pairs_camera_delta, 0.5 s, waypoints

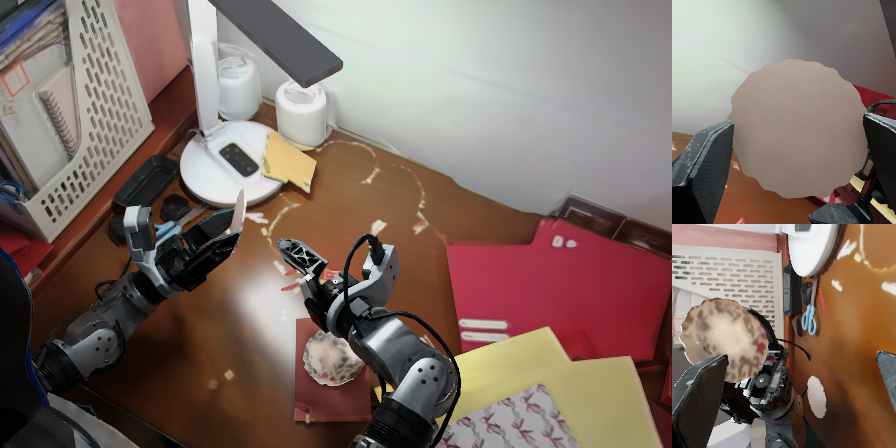R -48 53 744, -61 -45 65, 24 67 70, 82. L -127 3 743, 81 -58 -10, 20 44 -88, 67. Camera 759, 0 -58 -82

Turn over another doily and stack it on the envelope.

R: position x=-27 y=-29 z=-22 rotation rx=+7.5 ry=-27.4 rz=+12.6 grip=+1 | L: position x=+9 y=-7 z=-7 rotation rx=+1.3 ry=+3.7 rz=-1.5 grip=-12
